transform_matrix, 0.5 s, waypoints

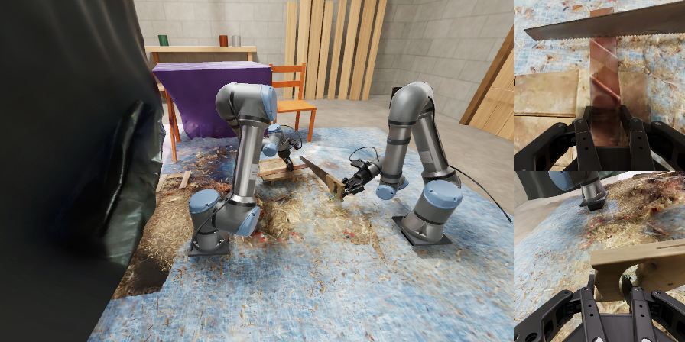R 198 -170 122, -31 83 -47, 94 19 -28, 40. L 507 28 90, 12 -40 -91, -97 -22 -3, 42. Camera -596 306 780, 84 -5 -54, -6 -100 0
right matrix: 0.139 0.942 -0.306 0.198 0.530 0.191 0.826 -0.170 0.837 -0.277 -0.473 0.122; gripper: 0.040
left matrix: 0.190 -0.975 0.117 0.507 -0.891 -0.221 -0.397 0.028 0.413 -0.029 -0.910 0.090; gripper: 0.042

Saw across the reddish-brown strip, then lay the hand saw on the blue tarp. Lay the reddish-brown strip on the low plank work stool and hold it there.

right matrix: 0.137 0.942 -0.306 0.188 0.531 0.191 0.826 -0.172 0.836 -0.276 -0.474 0.123; gripper: 0.000
left matrix: 0.190 -0.975 0.116 0.507 -0.890 -0.221 -0.398 0.028 0.414 -0.028 -0.910 0.090; gripper: 0.002
